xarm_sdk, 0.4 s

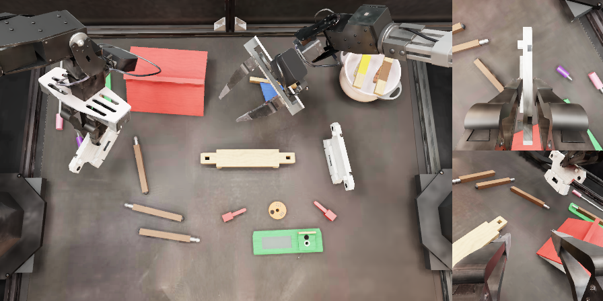R 210 -9 117, -49 80 -35, 75 59 32, 46. L 155 252 115, -39 17 -90, 48 87 -4, 10. Camera 4 -1 705, 20 1 -98, -1 -100 -1
right.set_servo_cartesian([210.0, -8.8, 117.1, 137.5, -62.0, 167.2])
right.set_gripper_position(666)
left.set_servo_cartesian([155.4, 252.4, 115.3, -177.3, -25.1, 149.9])
left.set_gripper_position(139)

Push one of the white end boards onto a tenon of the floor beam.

right.set_servo_cartesian([223.3, -44.9, 85.8, 127.3, -60.1, 185.5])
right.set_gripper_position(656)
left.set_servo_cartesian([157.8, 240.8, 124.5, -177.4, -22.1, 135.1])
left.set_gripper_position(0)
